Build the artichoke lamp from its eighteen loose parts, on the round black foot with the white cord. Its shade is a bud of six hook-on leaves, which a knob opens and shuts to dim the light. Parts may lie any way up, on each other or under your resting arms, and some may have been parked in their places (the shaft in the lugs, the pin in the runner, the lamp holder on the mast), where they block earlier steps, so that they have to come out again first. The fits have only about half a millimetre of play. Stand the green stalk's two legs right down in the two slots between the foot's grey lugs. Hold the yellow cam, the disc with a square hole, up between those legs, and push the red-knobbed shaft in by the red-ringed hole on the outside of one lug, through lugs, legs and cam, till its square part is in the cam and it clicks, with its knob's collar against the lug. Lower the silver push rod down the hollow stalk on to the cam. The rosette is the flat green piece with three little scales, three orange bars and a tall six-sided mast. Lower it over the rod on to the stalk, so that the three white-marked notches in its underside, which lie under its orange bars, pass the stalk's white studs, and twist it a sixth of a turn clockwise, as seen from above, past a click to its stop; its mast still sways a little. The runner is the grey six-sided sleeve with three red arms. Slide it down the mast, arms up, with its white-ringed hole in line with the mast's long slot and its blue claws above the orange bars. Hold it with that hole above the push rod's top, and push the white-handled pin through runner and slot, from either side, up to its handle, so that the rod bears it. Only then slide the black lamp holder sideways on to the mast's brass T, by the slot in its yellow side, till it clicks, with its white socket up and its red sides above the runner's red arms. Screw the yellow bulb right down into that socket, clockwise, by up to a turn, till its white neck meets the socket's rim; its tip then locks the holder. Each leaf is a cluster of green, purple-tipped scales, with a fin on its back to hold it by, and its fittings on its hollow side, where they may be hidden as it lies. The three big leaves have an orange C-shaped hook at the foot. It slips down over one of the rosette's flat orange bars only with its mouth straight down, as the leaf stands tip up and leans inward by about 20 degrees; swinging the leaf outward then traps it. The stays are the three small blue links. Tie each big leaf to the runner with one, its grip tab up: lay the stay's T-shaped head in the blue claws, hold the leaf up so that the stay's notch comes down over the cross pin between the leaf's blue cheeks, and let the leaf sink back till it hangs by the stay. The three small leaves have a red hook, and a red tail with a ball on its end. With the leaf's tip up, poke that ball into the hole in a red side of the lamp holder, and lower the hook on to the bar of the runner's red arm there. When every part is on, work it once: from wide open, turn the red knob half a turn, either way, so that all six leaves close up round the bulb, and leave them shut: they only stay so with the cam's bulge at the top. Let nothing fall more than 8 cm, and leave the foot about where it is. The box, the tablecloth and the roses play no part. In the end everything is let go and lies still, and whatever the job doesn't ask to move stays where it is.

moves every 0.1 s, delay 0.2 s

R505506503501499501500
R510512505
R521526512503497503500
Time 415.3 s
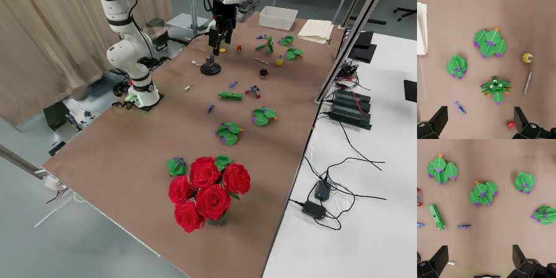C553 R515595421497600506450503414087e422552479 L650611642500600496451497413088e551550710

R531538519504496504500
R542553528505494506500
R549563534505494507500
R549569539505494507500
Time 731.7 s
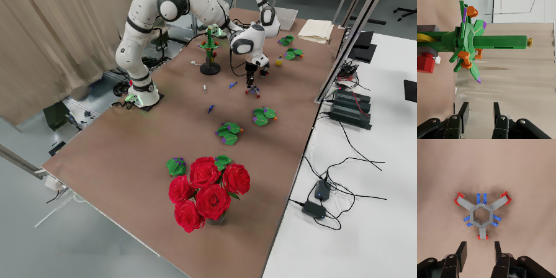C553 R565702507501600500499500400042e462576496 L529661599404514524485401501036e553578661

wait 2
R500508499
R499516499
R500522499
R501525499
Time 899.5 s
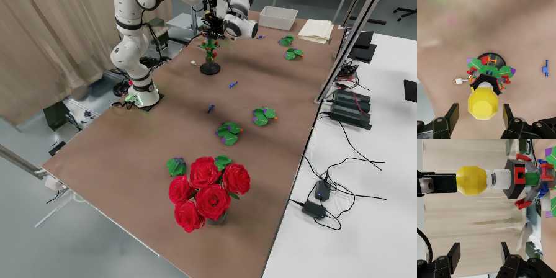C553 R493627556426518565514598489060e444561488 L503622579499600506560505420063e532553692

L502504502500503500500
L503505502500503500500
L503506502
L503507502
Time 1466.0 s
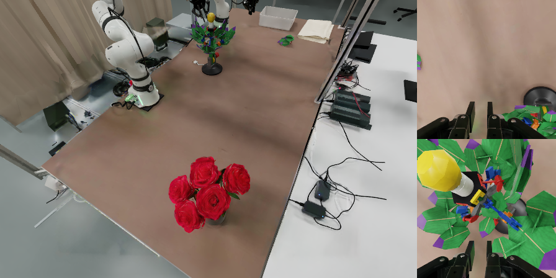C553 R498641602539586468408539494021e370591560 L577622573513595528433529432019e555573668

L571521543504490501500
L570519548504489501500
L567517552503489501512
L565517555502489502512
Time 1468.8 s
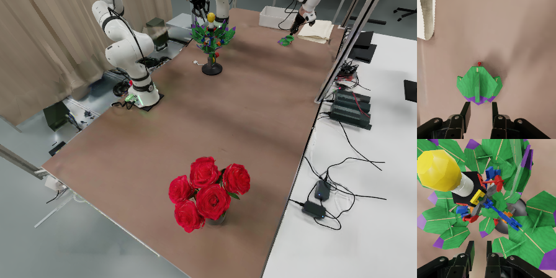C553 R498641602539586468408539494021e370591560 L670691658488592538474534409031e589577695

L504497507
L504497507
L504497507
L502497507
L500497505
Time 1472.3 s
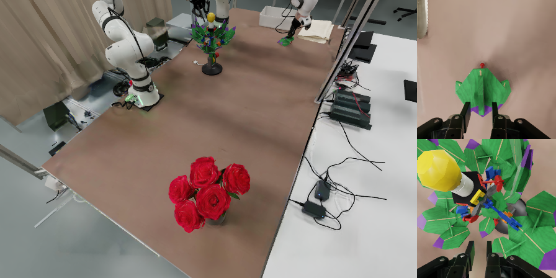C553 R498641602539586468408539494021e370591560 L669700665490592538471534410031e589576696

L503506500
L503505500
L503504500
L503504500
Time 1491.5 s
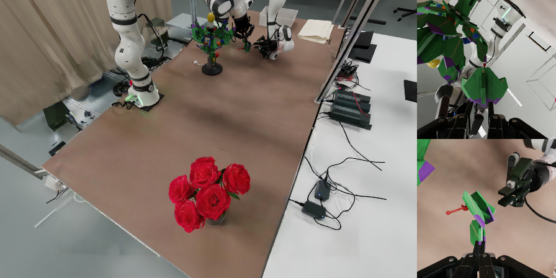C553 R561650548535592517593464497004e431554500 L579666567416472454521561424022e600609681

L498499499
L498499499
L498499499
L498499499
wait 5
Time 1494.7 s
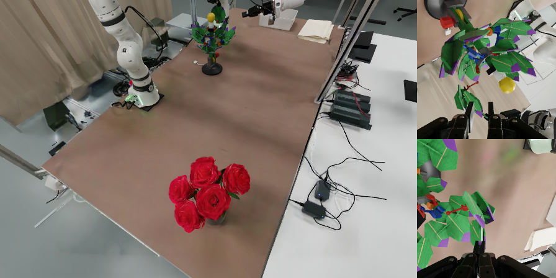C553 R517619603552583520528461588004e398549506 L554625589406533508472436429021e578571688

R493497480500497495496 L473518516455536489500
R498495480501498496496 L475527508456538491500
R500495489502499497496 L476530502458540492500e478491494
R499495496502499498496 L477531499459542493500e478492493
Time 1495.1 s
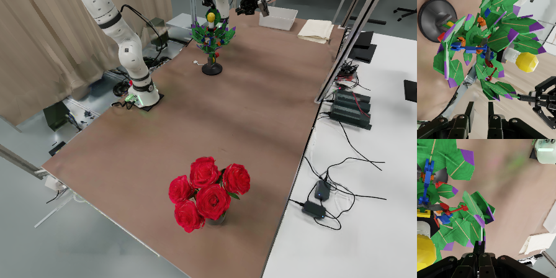C553 R512620598554582520523463590004e391549504 L546628594418553521443420480021e570565689

R499495502502499498496 L479527498461544495500
R500495504503499498496 L482524498463545495500
R500495504503499498496 L486519498467543496500
R500496504503499498496 L489516498471540497500
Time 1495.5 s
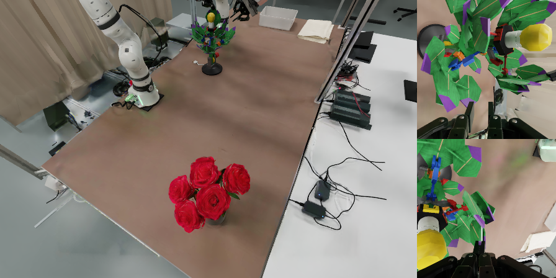C553 R512620596555581520522463590004e389549503 L539636593434569529442428538021e566564686

R500496504502499498496 L491513499476536498500
R500495504502499498496 L493511500479533499500
R500495504502499498496 L494509501483528500500
R500495504502499498496 L496508501486524500500
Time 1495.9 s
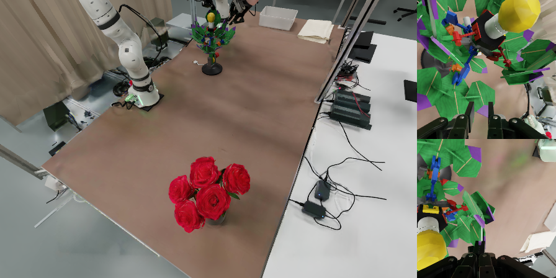C553 R512620596555581520522463590004e389549503 L536640591448579532462445574021e563563685

R500495504502499498496 L497507502489519500500
R500495504502499498496 L498506502491516499500
R500495503 L499505503494511499500
R501497501 L499504504496507500500
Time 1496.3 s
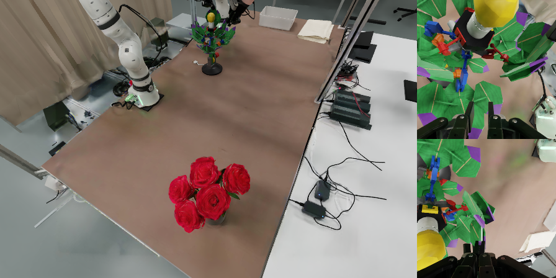C553 R511620597555581521521462590004e389549503 L534641590455583533479455587021e562563684

L500503504498505500500
L501503505498504500500
L501503505499503500500e491495503
L500503505499503500500
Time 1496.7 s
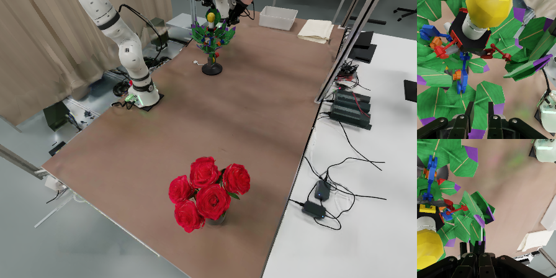C553 R511619597556580522521461590004e389549502 L534641590456584533481456588021e562563684

L500503505499503500500
L500502505498503500500
L501501504498503500500
L501501504
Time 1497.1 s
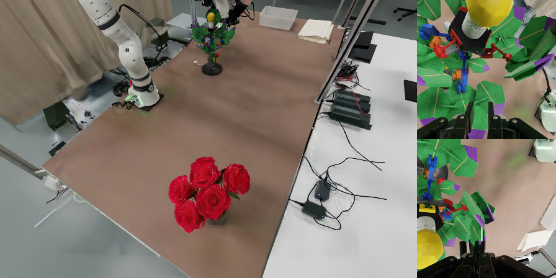C553 R512619597556580522521461589004e389549502 L534642590456584533481456588021e561563684

L501501505
L501502505
L501502505
L501502505
L501503505
L500502504
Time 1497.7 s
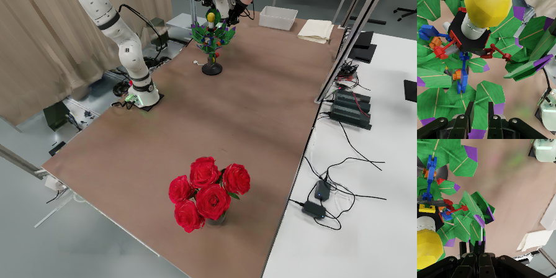C553 R512619597556580522521461589004e389549502 L534642590457584533482456588021e561562684

L498500503
L497499502
L496499501
L496500501
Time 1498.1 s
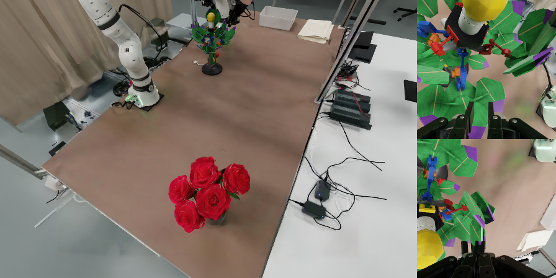C553 R512619597556580522521461589004e389549502 L535642591458585533483457589021e560562685

L497500501
L497500500
L497500500
L497500500
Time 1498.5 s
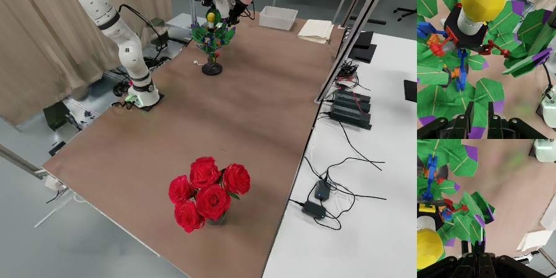C553 R512619597556580522521461590004e389549502 L535642591458585533483457589021e560562685

L497499500
L497499500
L497499500
L497499500
L497499500
L498500501
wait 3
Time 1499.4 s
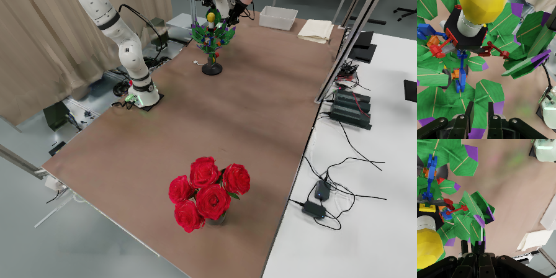C553 R512619597556580522521461590004e389549502 L534642591457584533483457589021e559562685

hold
R499501498
R499501495501500501496
R499501495
R498500496
R497500498
R497499499
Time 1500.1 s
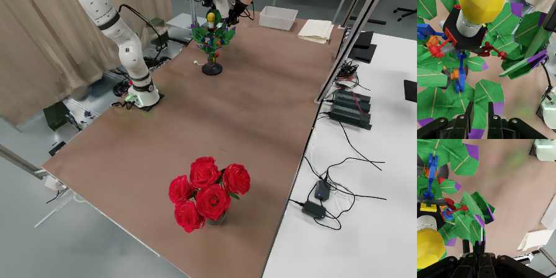C553 R512620596556580522522460589004e389549502 L534642591457584533483457589021e559561685

R497499500
R497499499
R497499499
R497499499
R497499499
R497499499
R497499499
R497499500
R498499500
hold
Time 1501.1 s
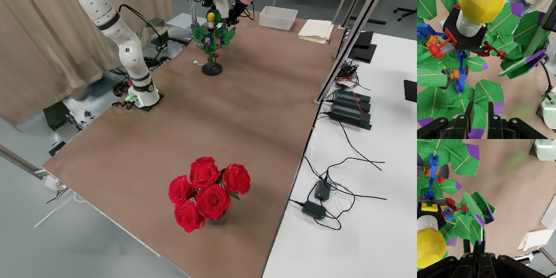C553 R512619595556580522522460589004e389549502 L534642591457584533483457589021e559561685

hold
hold
hold
hold
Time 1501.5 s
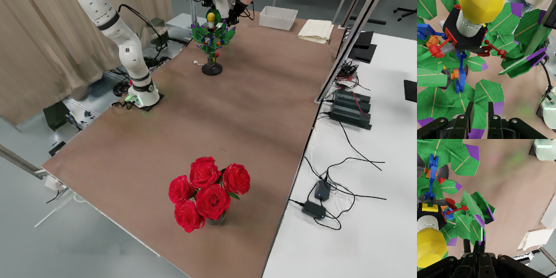C553 R511619595556580522522460589004e388549502 L534642591457584533483457589021e559561685

hold
hold
hold
R499500500
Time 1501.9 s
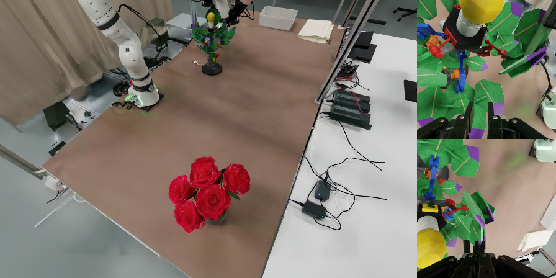C553 R511619595555580523521460589004e388549502 L534642591457584533483457589021e559561685

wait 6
R499500498
R499500497
R499500496
R500500495
R500500494
R500500494
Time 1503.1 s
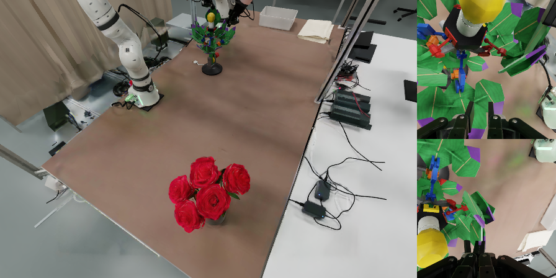C553 R511619595555580523521460589004e388549501 L534642591457584533483457589021e559561685

R499500494
R499500495
R499500496
R499500498
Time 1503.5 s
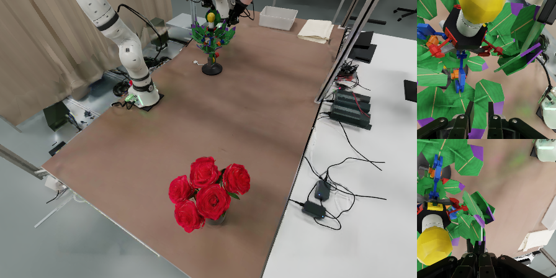C553 R511619593555580522521460589004e387549501 L534642591457584533483457589021e559561685

hold
hold
hold
hold
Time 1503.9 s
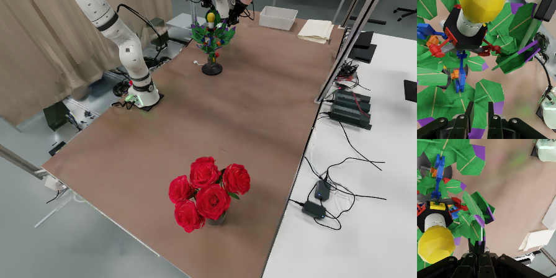C553 R511619592555580522521460589004e386549501 L534642591457584533483457589021e559561685

R500500499
R499500498
R499500498
hold
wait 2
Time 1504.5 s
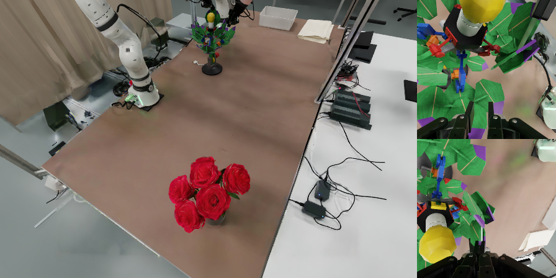C553 R511619592555580522521460589004e386549500 L534642591457584533483457589021e559561685

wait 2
R501501503496500501496
R501502506493500501496
R501503507491500502496
R504503510489500502496
R508504511487501502496
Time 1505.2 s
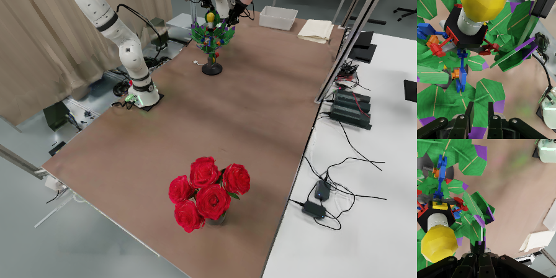C553 R509620592554581521521463590004e386549501 L534642591457584533483457589021e559561685

R512505512488502502496
R514504511492502502496
R515503509495502502496
R515502507497503501496
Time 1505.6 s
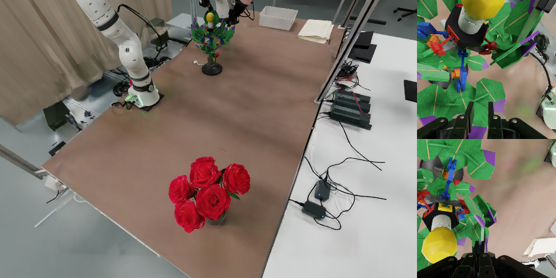C553 R507620594553584513520473594004e387549502 L534642591457584533483457589021e559561685

R514502506497502500496
R513502505498502500496
R512502505498503500496
R512502505498503500496
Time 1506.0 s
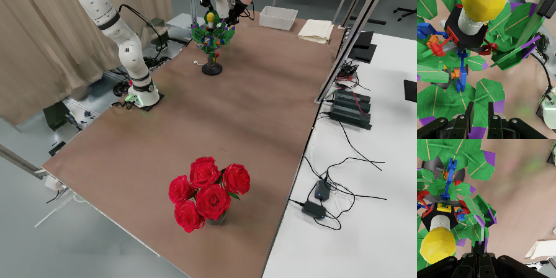C553 R508621594552584512520474594004e389549503 L534642591457584533483457589021e559561685

R512502505498503500496
R512502505498503500496
R512502505498503500496
R511501506
R509501505
R506501503
R504500501
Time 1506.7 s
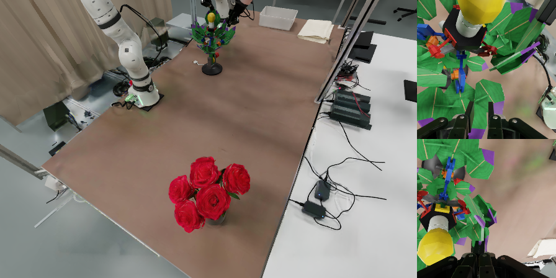C553 R510621595552585510523475594004e391549504 L534642591457584533483457589021e559561685

R502500500
hold
hold
hold
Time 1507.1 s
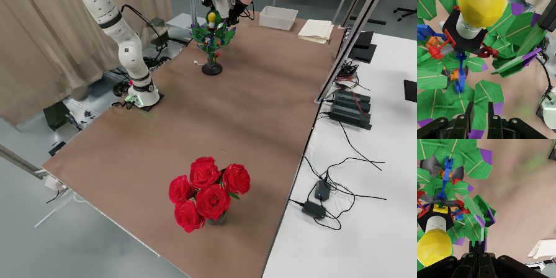C553 R511621596552585510523475594004e393549504 L534642591457584533483457589021e559561685

hold
hold
hold
hold
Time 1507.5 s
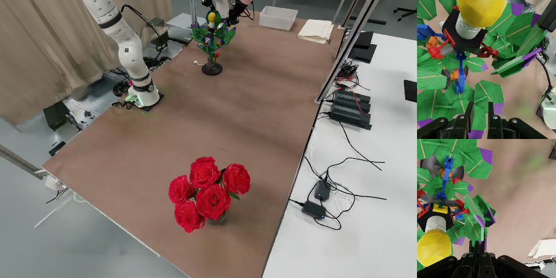C553 R511621596552585510523475594004e393549505 L534642591457584533483457589021e559561685

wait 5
R502500498500496505496
R504500497501493510496
R503500498501493510496
R502500500502495508496
R498501504502496505496
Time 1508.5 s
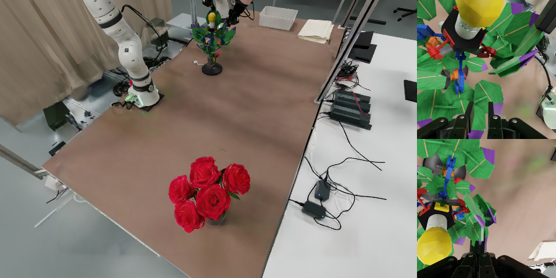C553 R513621594548587510521477595004e395549505 L534642591457584533483457589021e559561685

R493501505502497504496
R492500505502497504496
R492500504502497503496
R492500504502497503496
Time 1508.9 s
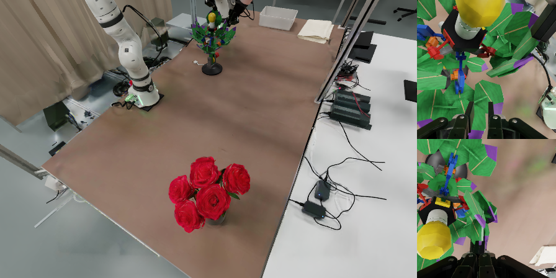C553 R514621594547588510521477595004e397548505 L534642591457584533483457589021e559561685

R492500504502497503496
R492500504502497503496
R492500504502497503496
R492500504502497503496
R493500503502498503496
R494500502
R496500500
R497500500
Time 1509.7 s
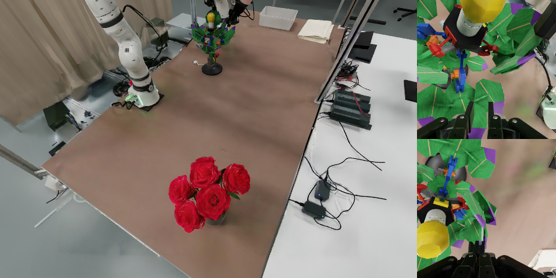C553 R513621595545589513519477595004e397548504 L534642591457584533483457589021e559561685

R497500500
R497500500
R497500500
R497500500
R498500500
R498499499
R498499499
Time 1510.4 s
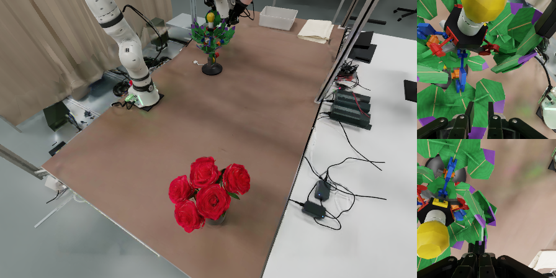C553 R512621595544589513519476595004e397548504 L534642591457584533483457589021e559561685

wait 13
R497499499498501496496
R495499500497502492496
R493500501496503488496
R492501500496504487496
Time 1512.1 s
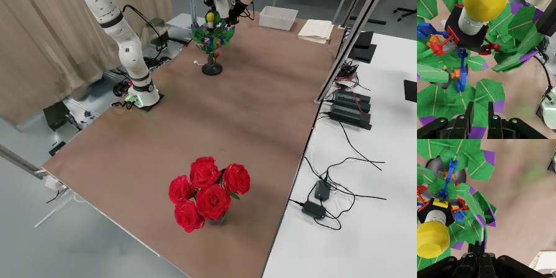C553 R512621595544589513519477595004e396548504 L534642591457584533483457589021e559561685

R495501500498503489496
R500500498499503492496
R505500497499502493496
R507500497499502494496
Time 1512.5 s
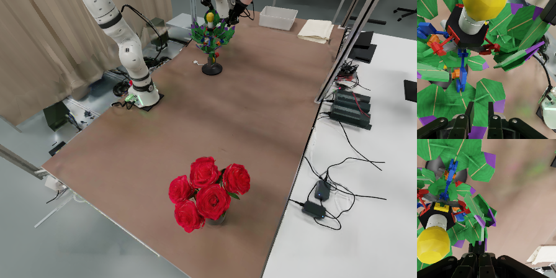C553 R508621596550586509519478596004e393549504 L534642591457584533483457589021e559561685

R507500497499502495496
R507500497500502495496
R507500497500502495496
R507500497500502495496
R507500498499501495496
R506500498499501495496
R506500498500501495496
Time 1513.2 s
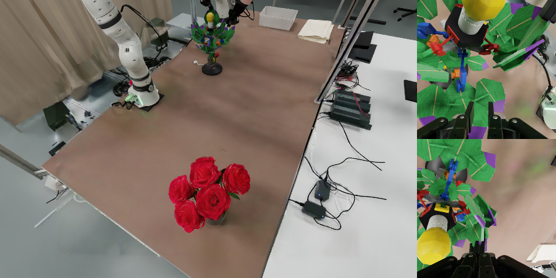C553 R508621596551585509520478595004e392549504 L534642591457584533483457589021e559561685

R505499499500501496496
R505499499500501496496
R505499499500501496496
R505500499500501496496
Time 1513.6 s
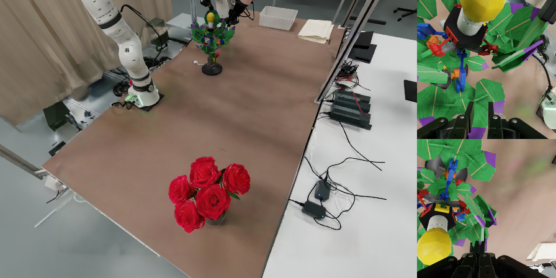C553 R508621596552585509520478595004e392549504 L534642591457584533483457589021e559561685

R505500499500501496496
R505500499500501496496
R505500499499500496496
R506500499499500496496
R506499499499500496496
R506499499500501496496
R505499499500501496496
R505499499500501496496
R505500499500500496496
R505500499500500496496
R505500499499500496496
R505499499499500496496
R506499499499500497496
R506499499500501497496
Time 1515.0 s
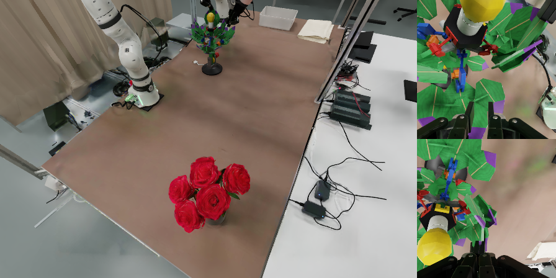C553 R508621595552585509520478595004e392549504 L534642591457584533483457589021e559561685

R506499499500501497496
R505499500500500497496
R505499500500500497496
R505499500500500497496
R505499500500500497496
R505499500500500497496
R505500500499500497496
R503500500
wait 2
